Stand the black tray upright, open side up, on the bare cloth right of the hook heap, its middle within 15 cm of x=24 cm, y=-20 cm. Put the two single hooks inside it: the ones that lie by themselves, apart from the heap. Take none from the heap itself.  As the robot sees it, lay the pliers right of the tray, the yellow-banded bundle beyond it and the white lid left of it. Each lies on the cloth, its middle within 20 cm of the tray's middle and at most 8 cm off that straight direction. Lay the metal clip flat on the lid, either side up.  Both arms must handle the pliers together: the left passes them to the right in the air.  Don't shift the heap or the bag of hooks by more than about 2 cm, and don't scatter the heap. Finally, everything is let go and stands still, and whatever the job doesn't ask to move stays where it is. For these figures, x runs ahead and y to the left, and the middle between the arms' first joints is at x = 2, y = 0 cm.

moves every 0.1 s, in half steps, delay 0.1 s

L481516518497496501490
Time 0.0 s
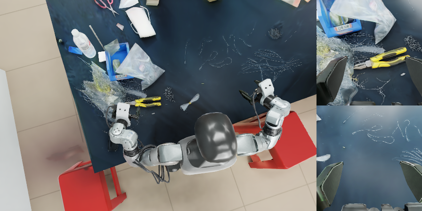C580 R611718309457560567586504551082e626713247 L475722288520559578597496478082e482720228

L462532535495492502490
L459532536495492502494
L451542515492490503500
L445550499491488505500
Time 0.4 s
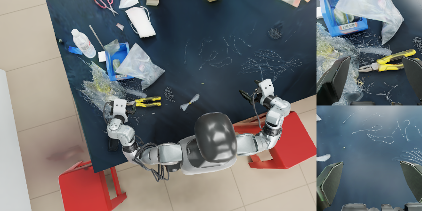C580 R611718309457560567586504551082e626713247 L470726293517561577598495481072e482720230

L437558493491486505500
L454540494496490505500e502500486
L463534474496492505500e505498469
L471530454497492503500
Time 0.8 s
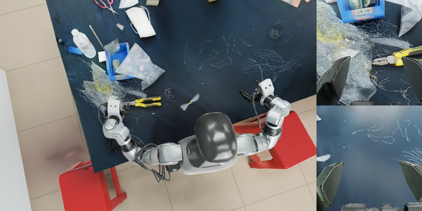C580 R611718309457560567586504551082e626713247 L461736291511566575599496489072e484721228

L463530441498490504500
L472520456500492504500
L476514452500494504500
L479516440498494504500
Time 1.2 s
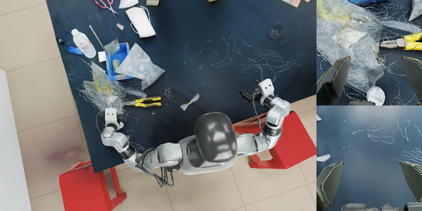C580 R611718309457560567586504551082e626713247 L457742283506568573600497494072e486722221

L477522426498492504500
L480512447500494504500
L483508446500496504500
L485510441
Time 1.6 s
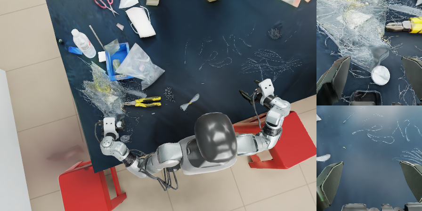C580 R611718309457560567586504551082e626713247 L454746272503569572600498498072e490722215

L485512436498496504500e517484457
L488506448e512484464
L490500469
L491498476503498503500
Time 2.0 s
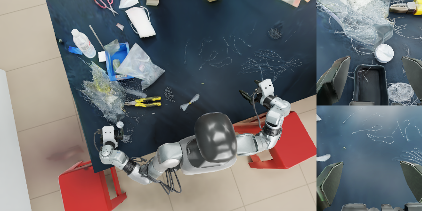C580 R611718309457560567586504551082e626713247 L452749262502570571600498499072e493720209

L492500474
L494502471499496502500
L496500476
L497500479e504486482
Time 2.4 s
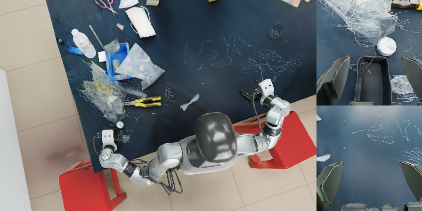C580 R611718309457560567586504551082e626713247 L451750259500570571600499501072e494720207

L495498482e501484483
L497498483
L497498488
L496498485
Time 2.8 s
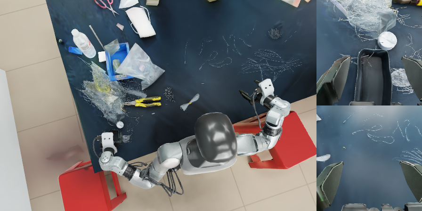C580 R611718309457560567586504551082e626713247 L451750256500570571600499501072e494719205

L497498488
L498496490
L497496492
L496496494
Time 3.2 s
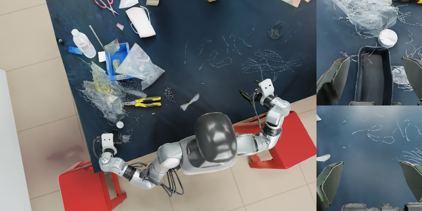C580 R611718309457560567586504551082e626713247 L451750255500570571600499501072e495718205

L496496494
L498496495
L499496497
hold
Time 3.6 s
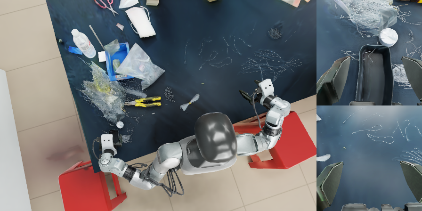C580 R611718309457560567586504551082e626713247 L450750254499570571600499502072e495718205

hold
hold
L501512512
L502522519498504499500
L504530524
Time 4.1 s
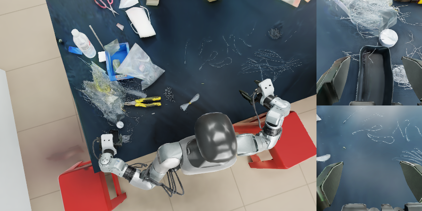C580 R611718309457560567586504551082e626713247 L451750255500570572600499501072e495718205

L503528517
L501524512
L500522504
L499520502
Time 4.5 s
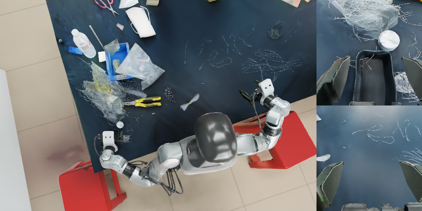C580 R611718309457560567586504551082e626713247 L451754258501570571600499500072e494720207

L501520503
L501520503
L501520503
L501518503
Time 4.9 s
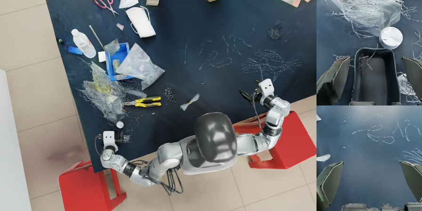C580 R611718309457560567586504551082e626713247 L451757258501570571600499500072e494721207

L501512503
L502508501
L501506503
L501504503
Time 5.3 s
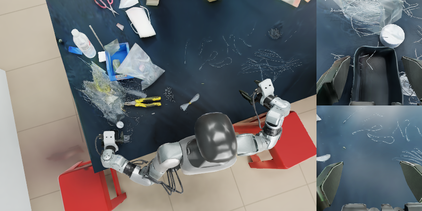C580 R611718309457560567586504551082e626713247 L451758258501570571600499500072e494721208

L501504503
L501504503
L501504503
hold
hold
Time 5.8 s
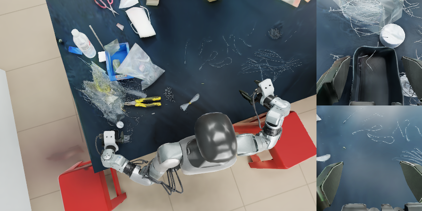C580 R611718309457560567586504551082e626713247 L451759258501570571600499500072e494721208

hold
hold
L500500500502502501460
L500500500500502500460
L500500500500502500460
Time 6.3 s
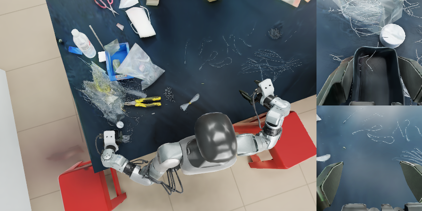C580 R611718309457560567586504551082e626713247 L451759258501570571600499499056e494721208

L500500500500500500460
L500500500500500500460
L500500500500500500460
hold
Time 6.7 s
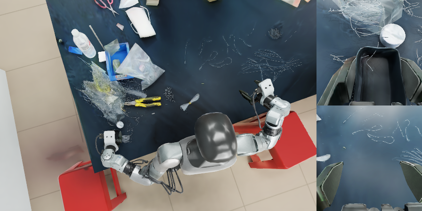C580 R611718309457560567586504551082e626713247 L451759258501570571600499499053e494721208

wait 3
L502466501503504499490
L504432502504506500490
L523426522511514501490
L545440540515520500490
L560456552518524499490
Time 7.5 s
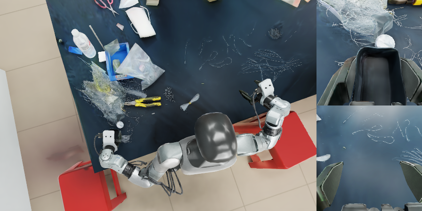C580 R611718309457560567586504551082e626713247 L453750260505568573600499494053e494719207

L567472550516524499490
L571486552515524496490
L574494554515524496490e513510501
L551496537512516499490e507504499
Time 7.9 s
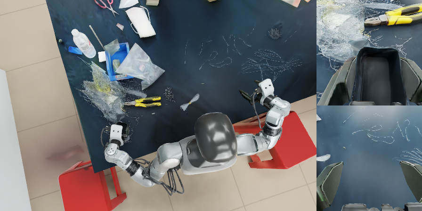C580 R611718309457560567586504551082e626713247 L464746268516562577598499480053e496721207

L556496537510518498490
L562498537511520496490
L576496546513524495490
L555496534510518498490
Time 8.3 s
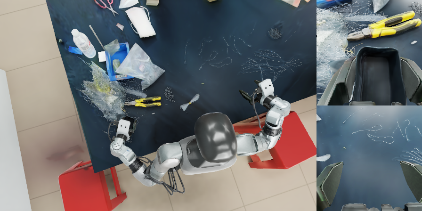C580 R611718309457560567586504551082e626713247 L474746275526557578595499469053e497722208

L558496533510518498490
L564498534510520498490
L578498540511524496490
L557496528507518499490
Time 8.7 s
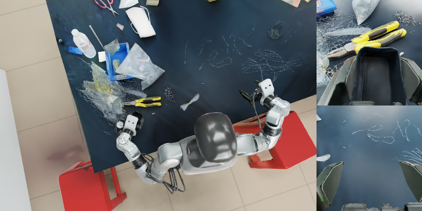C580 R611718309457560567586504551082e626713247 L484746281536552578591499459053e498724209

L560498527507520499490
L568498529506520496490
L583498536507526494490
L562498524506518496490
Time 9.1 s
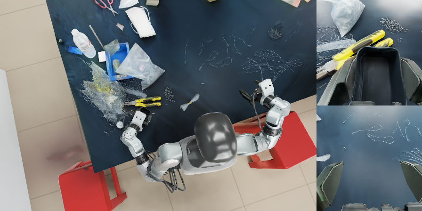C580 R611718309457560567586504551082e626713247 L495746286545549575586499449053e499726211

L563500522503518497490
L571498523505522498490
L587496526503526497490
L564496518503520499490
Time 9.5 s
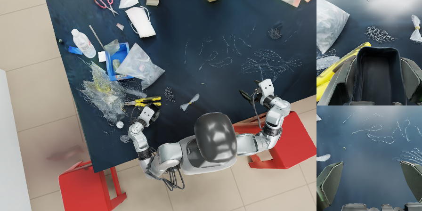C580 R611718309457560567586504551082e626713247 L506746290554546570579499439053e499728215

L566498515500520500490
L574498516502522501490
L589498521503526499490
L567498513501520498490
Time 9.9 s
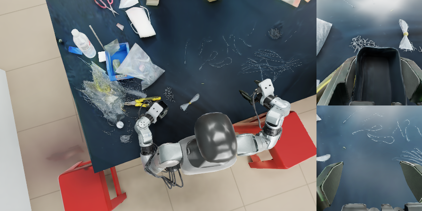C580 R611718309457560567586504551082e626713247 L517746293562546563571499430053e499730219

L568498509500520500490
L575498508499522502490
L592496511498528504490
L568498505498520504490
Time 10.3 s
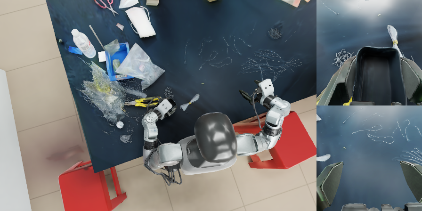C580 R611718309457560567586504551082e626713247 L529746295569547555563499422053e499731225

L567498502498520504490
L574498501498522505490
L591496504498528505490
L569498498498520504490
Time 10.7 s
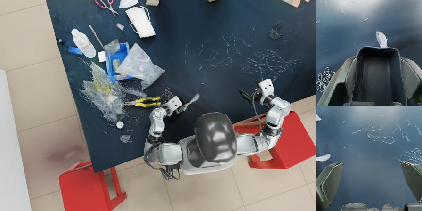C580 R611718309457560567586504551082e626713247 L540746297574550545553499415053e499733233

L569502494496520505490
L578500494497522507490
L592498496496528509490
L565502492497520507490
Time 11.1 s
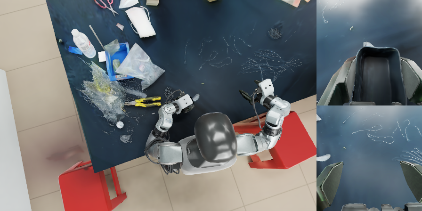C580 R611718309457560567586504551082e626713247 L552746297577554535542499409053e502733242

L565504488496520509490
L574500488498522510490
L591496489499526513490
L564500490498518510490
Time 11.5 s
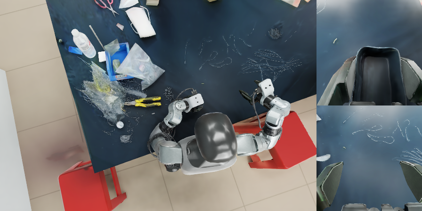C580 R611718309457560567586504551082e626713247 L564746295577559524530499405053e507733251

L561506486497518512490
L570508486499522513490
L582504485500526513490
L559506487502518510490
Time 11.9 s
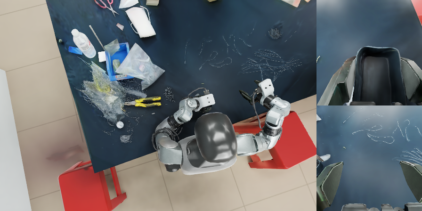C580 R611718309457560567586504551082e626713247 L576747293575565513519498402053e514731258

L539518491502516510490
L529526494503514508490
L531524494504516506490
L528518495505514504490
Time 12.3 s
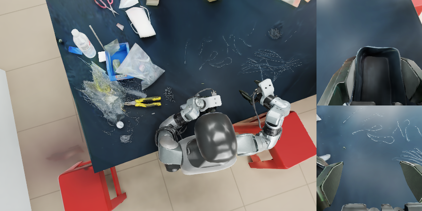C580 R611718309457560567586504551082e626713247 L581752292571570506512497401053e518729261

L525510498505514502490
L521506498506510501490
L516504499505508498490
L514502498503506497490
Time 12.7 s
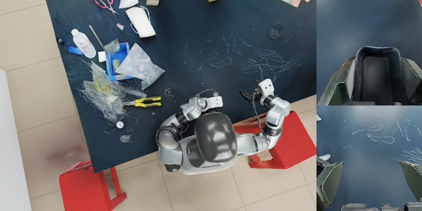C580 R611718309457560567586504551082e626713247 L583757292569572503508498400053e519729262

L514502498503504497490
L512502499503504497490
L514502498503504497490
L514498498505506498490
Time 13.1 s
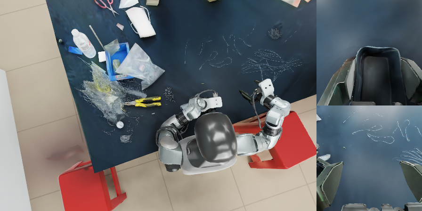C580 R611718309457560567586504551082e626713247 L583759291569572503507497400053e519729261

L512494499503504497490
L510494498
L510494498
L510492498
